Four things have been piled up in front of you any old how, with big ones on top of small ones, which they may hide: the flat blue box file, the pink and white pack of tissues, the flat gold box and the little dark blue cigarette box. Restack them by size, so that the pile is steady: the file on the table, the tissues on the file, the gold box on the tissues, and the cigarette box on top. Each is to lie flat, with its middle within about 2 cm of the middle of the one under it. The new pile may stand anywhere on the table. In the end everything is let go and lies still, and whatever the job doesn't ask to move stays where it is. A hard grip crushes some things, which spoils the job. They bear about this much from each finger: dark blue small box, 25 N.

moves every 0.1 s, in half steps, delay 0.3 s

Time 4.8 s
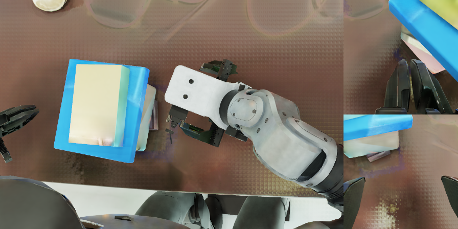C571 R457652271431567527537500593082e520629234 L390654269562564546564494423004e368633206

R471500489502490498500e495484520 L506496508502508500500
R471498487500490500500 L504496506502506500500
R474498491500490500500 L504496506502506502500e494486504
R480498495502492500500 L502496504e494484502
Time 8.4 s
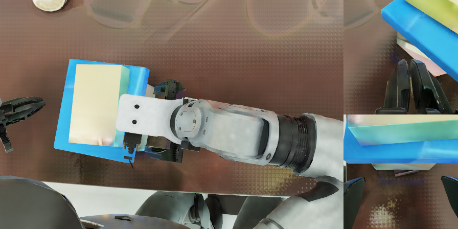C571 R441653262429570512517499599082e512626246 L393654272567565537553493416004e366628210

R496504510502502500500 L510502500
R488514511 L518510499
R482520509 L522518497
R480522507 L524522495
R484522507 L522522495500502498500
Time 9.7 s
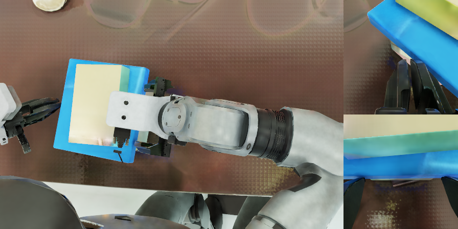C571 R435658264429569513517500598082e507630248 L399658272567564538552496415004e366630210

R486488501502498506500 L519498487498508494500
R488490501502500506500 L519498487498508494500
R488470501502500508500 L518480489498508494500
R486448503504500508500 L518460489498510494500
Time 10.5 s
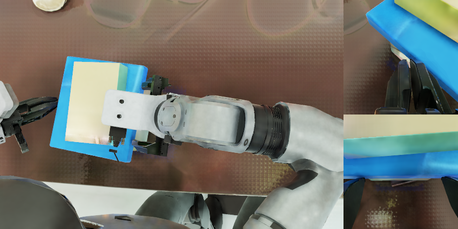C571 R435654265430570514518498598082e506628250 L399654272566564538553495415003e366629211

R484486499502498510500 L516496489498508494500
R484484501502500510500 L516498489498508496500
R484484499502498510500 L516498489498508496500
R484484501502500510500 L516496489498508496500
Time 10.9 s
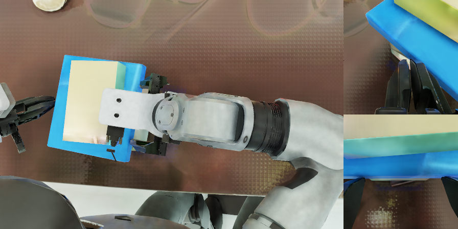C571 R435654265431571513517498598082e506627251 L400653272566564538553495415003e366628211

R490484510502498510500 L522496499498510494500
R497484520502500510500 L530496509500510494500
R501484526502498510500 L535496516500508494500
R501484524502498510500 L535500516498508494500
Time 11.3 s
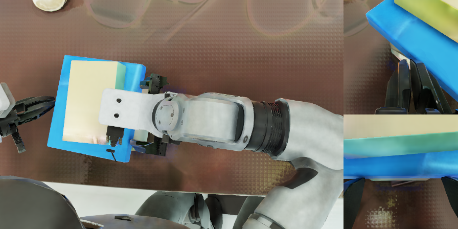C571 R436654265431571513518499598082e506626250 L400653273567565538553495415003e365628212

R499484524504498510500 L533500515496508494500
R499484524504496510500 L533502515494508494500
R499484524504496510500 L533500515494508494500
R499484524504496508500 L533500513496508494500
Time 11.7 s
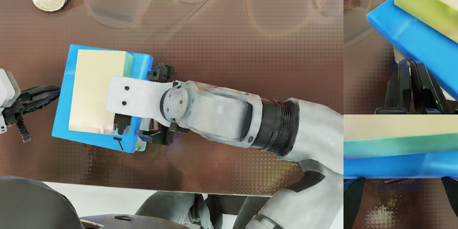C571 R439653270431571514519499598082e509625249 L404652278567564538552497414003e365627217

R497482524504496508500 L533502513496508492500
R499482524504494508500 L535502512496508492500
R499480526506494510500 L535500514496508492500
R499480526506494510500 L535502512496508494500
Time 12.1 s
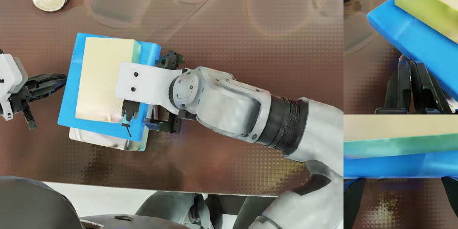C571 R442654273431571514520500598082e510623248 L406652282567564537551496414003e365625222

R497480526508494510500 L535502512496508494500
R497480526508494508500 L537502512496510494500
R497478526508494508500 L537502512494510492500
R497478526508494508500 L537504512494510492500
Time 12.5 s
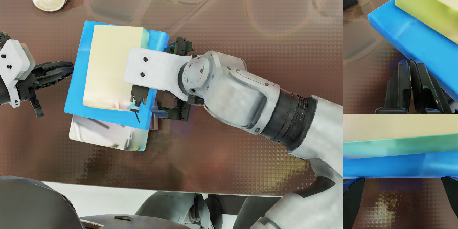C571 R446654278431571515521501598082e512622248 L410652288568563537551496414003e366624228

R497478526508494510500 L535506510494510494500
R495478526508492508500 L537506510496510496500
R495476526508492508500 L537504512496510496500
R497476528508494508500 L539502512496510494500
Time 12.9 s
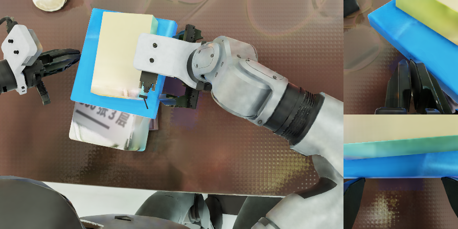C571 R448654282432571515523501597082e512621247 L413651292569563537550495414003e368624233

R497478526508494508500 L541500512498512494500
R497478526510492508500 L541500512498512494500
R497478528510492508500 L543498512498514494500
R497476528510492508500 L545496514498514494500
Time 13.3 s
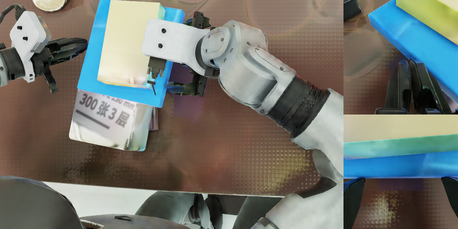C571 R451654287431571515523502597082e512620248 L416652296568563536551495414003e370626239

R491476518510492508500 L536496504498512494500
R489478519508492508500 L536498504498512494500
R491482520508492506500 L540498506498514494500
R497484526508494506500 L547496514500514494500
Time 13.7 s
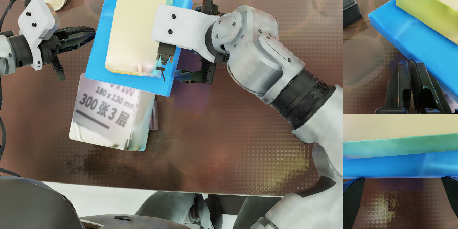C571 R455654291431571516524501597082e512619248 L419653301569563536550495414003e373627244

R497484526508494506500 L547496514500514494500
R495488526508494506500 L547500514502514494500
R493492526510494506500 L547502512502514494500
R493496524510492506500 L547504512502516494500
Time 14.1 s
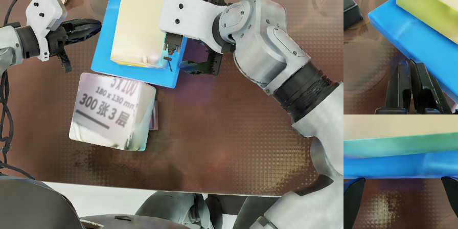C571 R457654294431571516524502597082e511619249 L422654304569564535550493414003e376628248

R489492519510492506500 L542498506502516494500
R489500515508494504500 L542502502502516494500
R487504513506494506500 L544506500502516494500
R489512515506494506500 L544510504504516492500
